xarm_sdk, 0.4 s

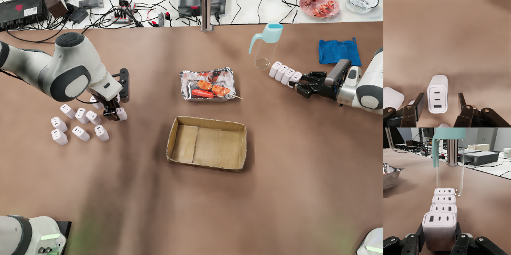R 617 -360 36, 61 70 -37, 76 -65 0, 44. L 452 348 49, -2 1 -100, -98 -17 2, 54. Camera 7 0 782, 46 7 -89, 4 -100 -5
right.set_servo_cartesian([617.1, -359.7, 35.5, 179.7, -68.0, 49.6])
right.set_gripper_position(423)
left.set_servo_cartesian([451.7, 347.8, 49.2, 179.0, 0.5, -80.0])
left.set_gripper_position(519)

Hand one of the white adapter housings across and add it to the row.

right.set_servo_cartesian([622.5, -359.7, 28.4, 180.0, -68.6, 49.0])
right.set_gripper_position(41)
left.set_servo_cartesian([458.3, 341.8, 44.0, 180.0, -0.1, -78.8])
left.set_gripper_position(515)
